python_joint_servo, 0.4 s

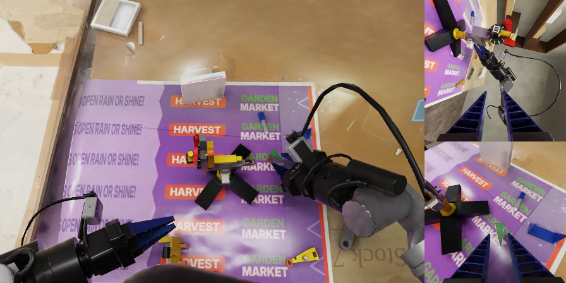R joints -32 -53 45 -97 -70 33 -114, 430 -110 54, 42 61 -67, 82 -57 0, 33. L joints 44 33 -5 -134 116 39 88, 213 90 209, 64 -75 -16, 27 3 96, 32. Camera 153 -4 862, 34 7 -94, 21 -98 0
right.servo_j([-0.554, -0.922, 0.786, -1.686, -1.225, 0.585, -1.993])
right.gripper.move(0.033)
left.servo_j([0.763, 0.570, -0.091, -2.346, 2.025, 0.684, 1.542])
left.gripper.move(0.032)

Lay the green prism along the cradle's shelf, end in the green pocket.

right.servo_j([-0.574, -0.883, 0.798, -1.637, -1.219, 0.579, -2.007])
right.gripper.move(0.034)
